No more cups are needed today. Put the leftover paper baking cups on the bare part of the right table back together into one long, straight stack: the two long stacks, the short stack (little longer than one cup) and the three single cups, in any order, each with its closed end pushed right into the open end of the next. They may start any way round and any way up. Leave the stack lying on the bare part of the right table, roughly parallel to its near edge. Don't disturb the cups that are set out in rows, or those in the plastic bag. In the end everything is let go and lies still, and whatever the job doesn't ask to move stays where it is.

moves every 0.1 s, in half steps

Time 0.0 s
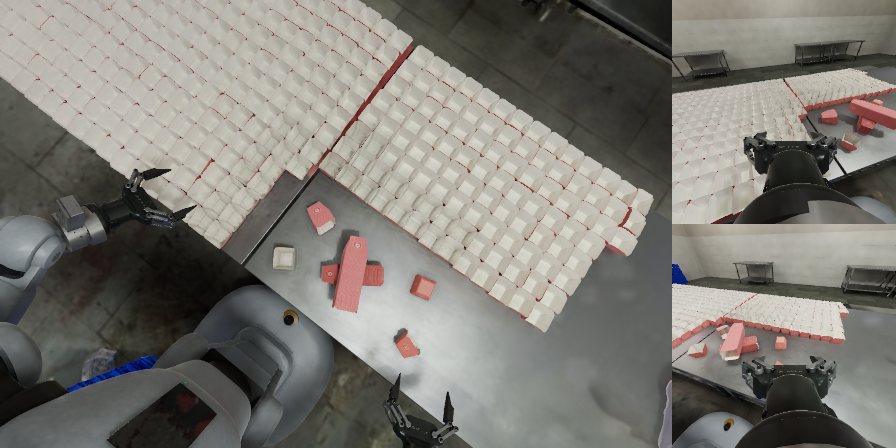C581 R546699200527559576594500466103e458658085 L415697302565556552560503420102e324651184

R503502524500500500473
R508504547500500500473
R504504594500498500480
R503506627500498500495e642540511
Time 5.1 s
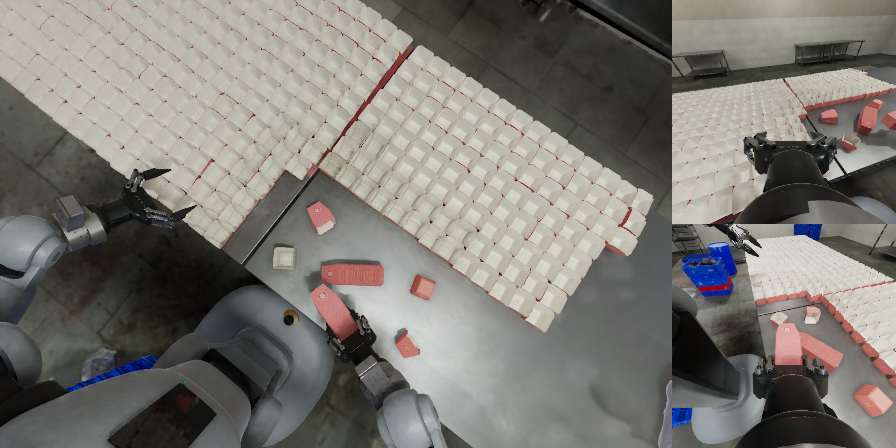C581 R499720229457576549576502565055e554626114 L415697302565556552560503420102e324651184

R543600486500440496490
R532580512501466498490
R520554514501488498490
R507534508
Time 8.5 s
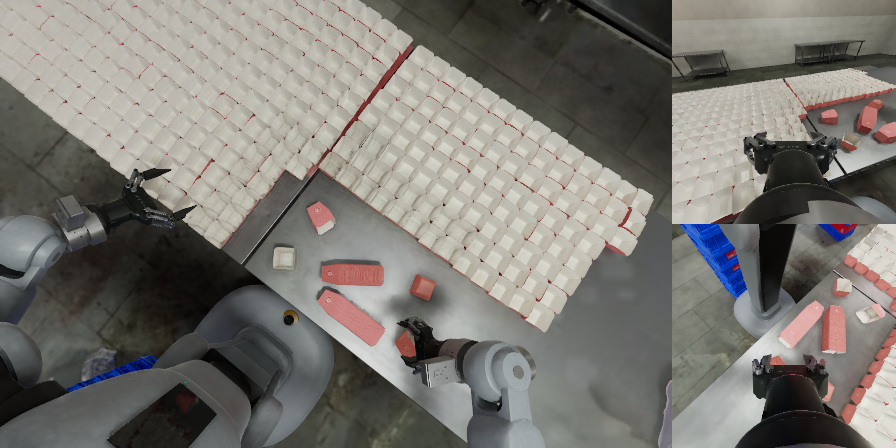C581 R539721214467594500481493598075e560628127 L415697302565556552560503420102e324651184

R582512479501432467500
R554524482499438470500
R512524490497462483500
R496518496499484493500
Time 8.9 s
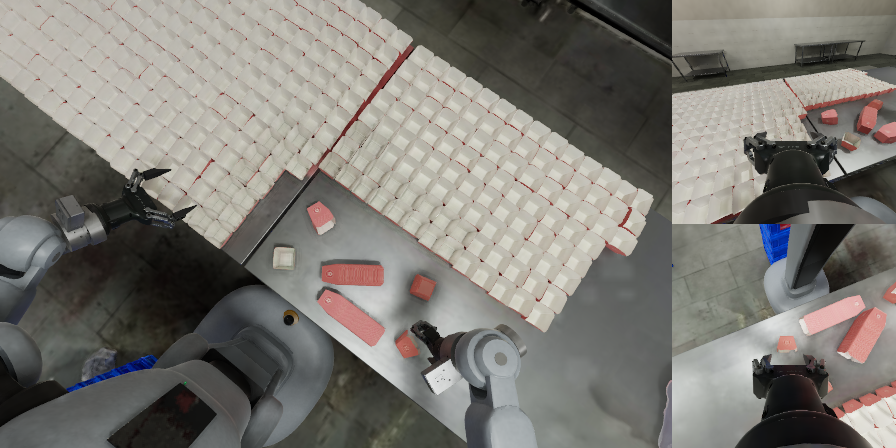C581 R549725212486599491448500585075e561629131 L415697302565556552560503420102e324651184

R495512497e505486507
R495506497e506484505
hold
hold
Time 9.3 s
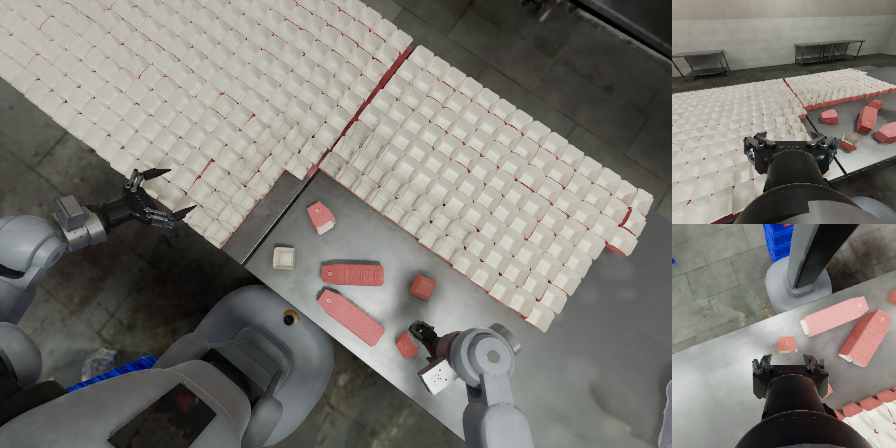C581 R548726212487599491446500584075e562627132 L415697302565556552560503420102e324651184

hold
hold
hold
R499510497
R498522499
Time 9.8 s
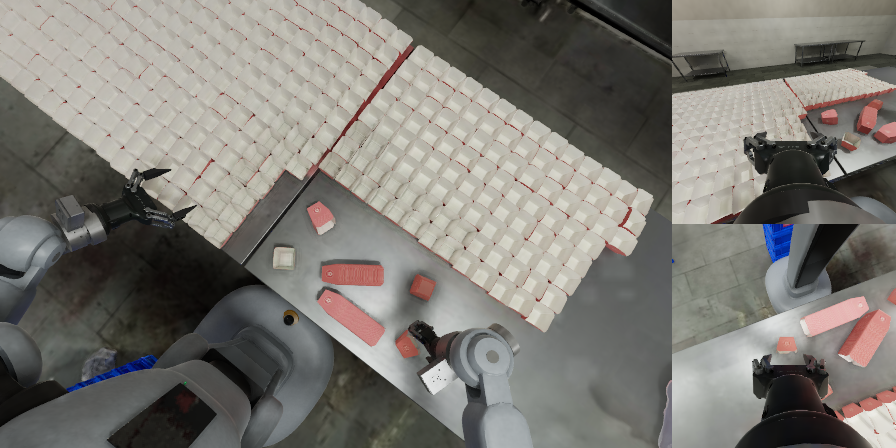C581 R548727211487599491446500584075e562628132 L415697302565556552560503420102e324651184

R494544495
R490560493
R489556490e502506514
R492542494e504500515
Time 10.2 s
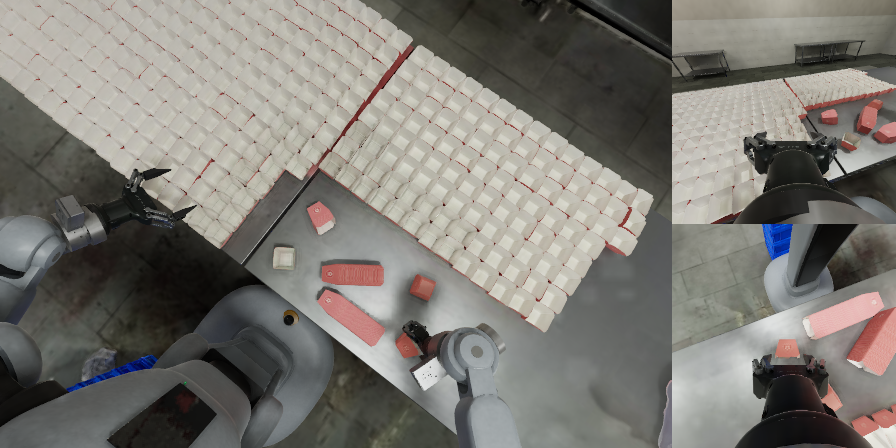C581 R546737210486599491447500585075e561630134 L415697302565556552560503420102e324651184

R499524497
R498514499
R500508500
R500504500
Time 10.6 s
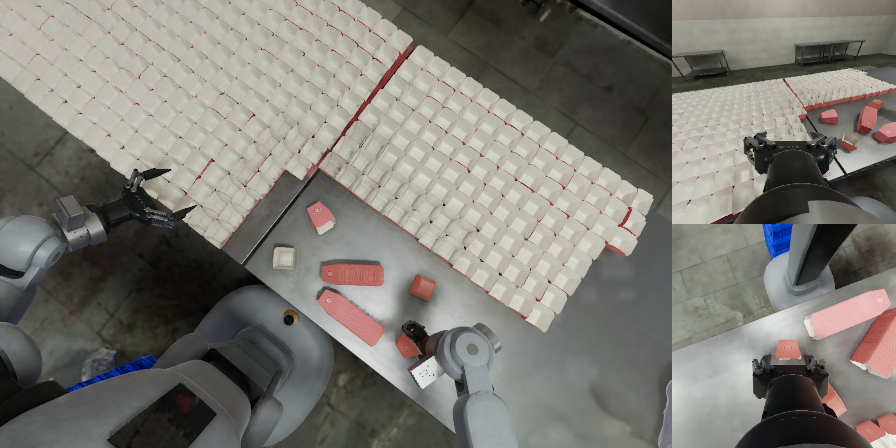C581 R546740210486599491447500585075e562630135 L415697302565556552560503420102e324651184

hold
hold
hold
R499502502500500500470
R498502499500500500470
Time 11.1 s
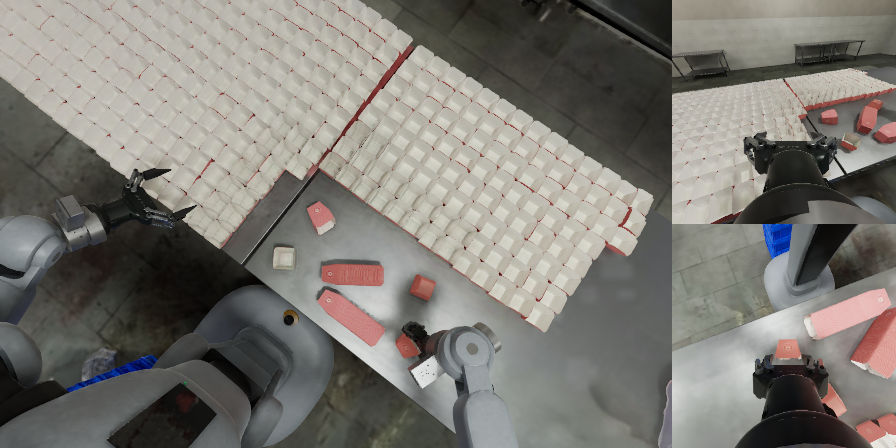C581 R546740210487599491447500585060e562630135 L415697302565556552560503420102e324651184

R498500499500500500478
R500500500500500500493
R500500500500500500493
R500500500500500500493
R500486500
R500472500
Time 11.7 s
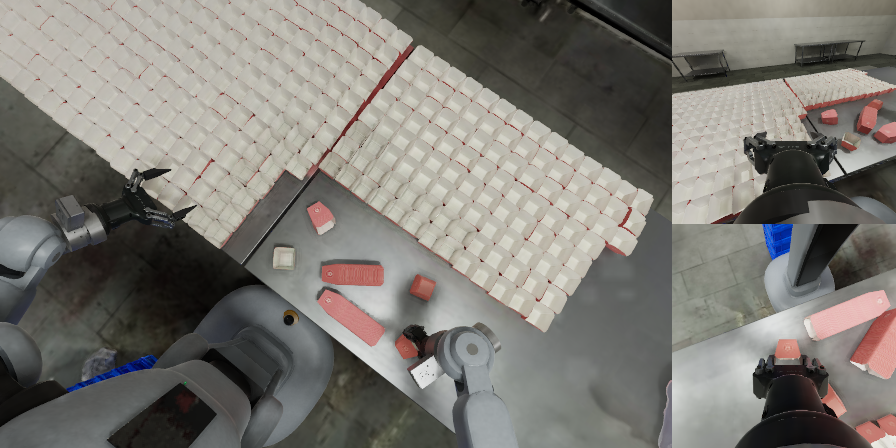C581 R546739210486599491447501584052e562629134 L415697302565556552560503420102e324651184

R495468497500528504490
R487472495502556510490
R488478489502568510490
R481484488502572510490
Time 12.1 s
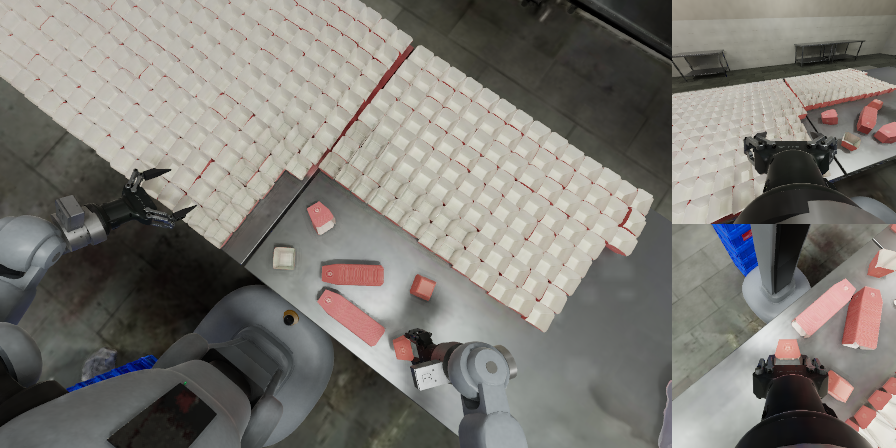C581 R542734209477597499484498599052e560626127 L415697302565556552560503420102e324651184

R479488489499572511490
R478492487499570511490
R479496487501570512490
R479502485501570512490
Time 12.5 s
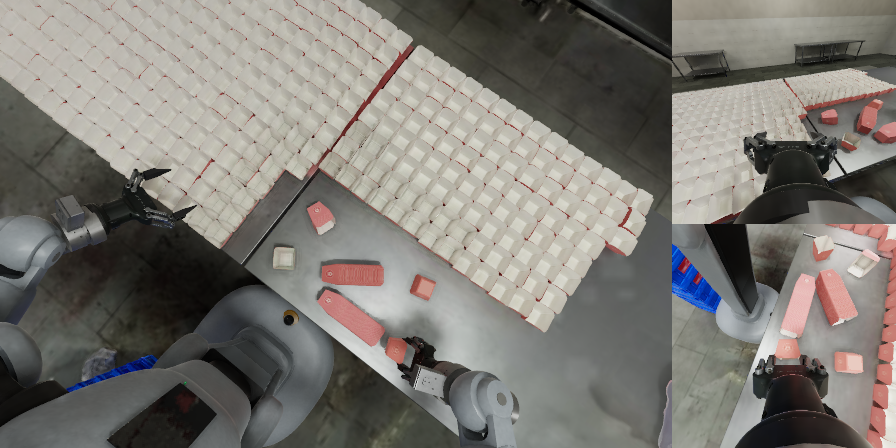C581 R538733207472595513537499593052e557623117 L415697302565556552560503420102e324651184

R487512487500556509490
R488520489499542506490
R494520495501522503490
R496518496
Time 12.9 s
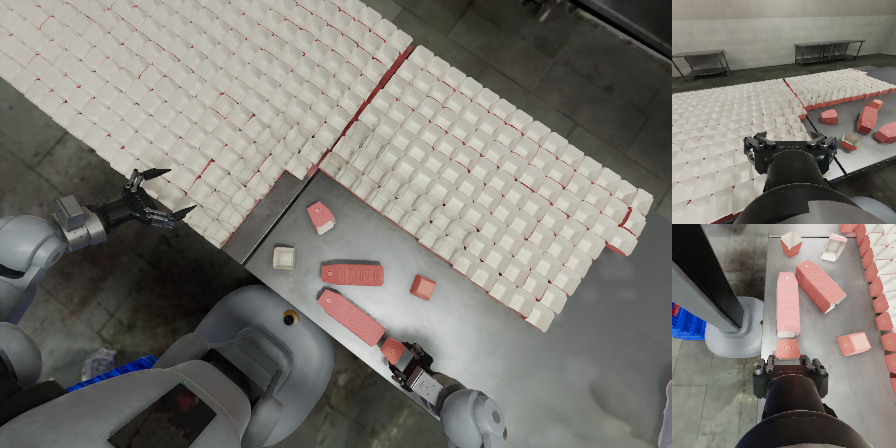C581 R536736206472594520559500581052e555621112 L415697302565556552560503420102e324651184

R500510500
R502504501
hold
hold
R496504507
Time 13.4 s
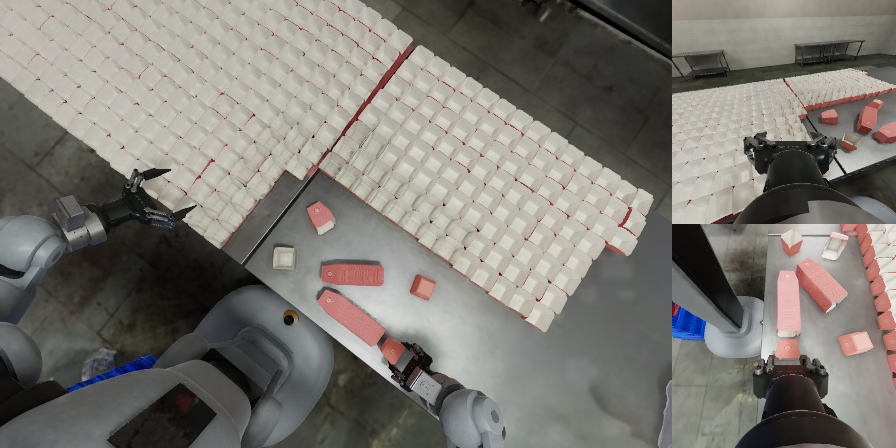C581 R536737206472594520559500581052e555622112 L415697302565556552560503420102e324651184

R491508513501500503490
R475510523
R464510531
R461504528
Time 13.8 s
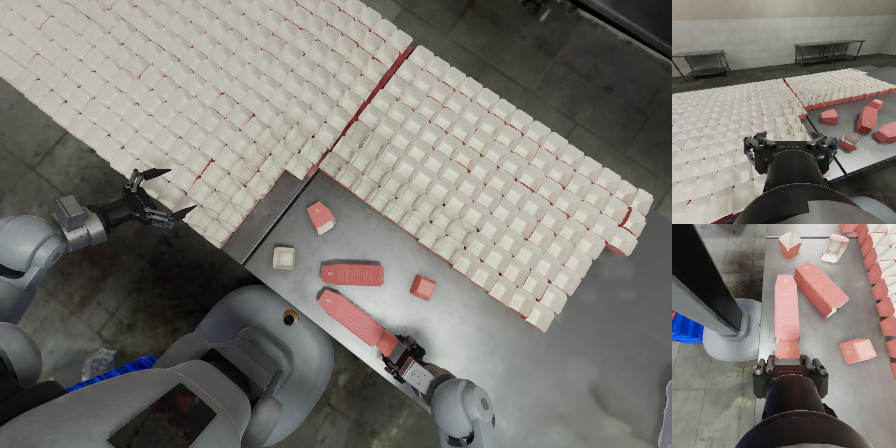C581 R531739210472594520560500580052e556625116 L415697302565556552560503420102e324651184

R470500519
R483500512
R487500509
R494500504
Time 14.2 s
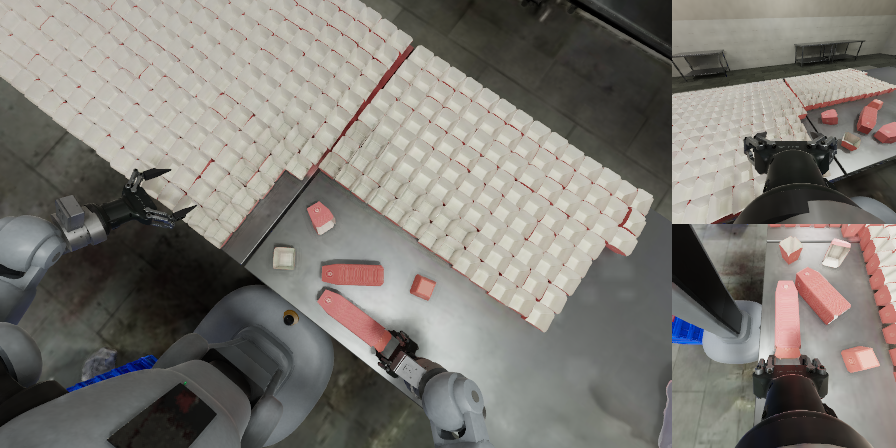C581 R528739212471594521559500581052e557626118 L415697302565556552560503420102e324651184

hold
hold
hold
R499500502502500501524
R499500502502500501524
